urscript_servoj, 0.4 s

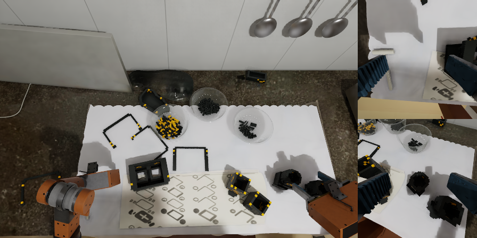R joints 106 -86 -82 -123 22 100 -20, 433 -263 153, 62 25 -74, 38 -93 1, 85. L joints -106 -88 102 -117 -5 122 -24, 454 394 89, 19 -1 -98, 17 -99 4, 88. Camera 376 146 798, 38 -1 -92, 0 -100 1
servoj([1.8524, -1.5025, -1.4228, -2.1400, 0.3758, 1.7533, -0.3410]) # right
rq_move(8) # right
servoj([-1.8507, -1.5287, 1.7801, -2.0482, -0.0793, 2.1231, -0.4121]) # left
rq_move(0) # left

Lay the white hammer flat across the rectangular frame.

rq_move(6) # right
servoj([-1.7765, -1.4912, 1.5666, -2.1326, -0.0553, 2.1343, -0.1934]) # left
rq_move(2) # left
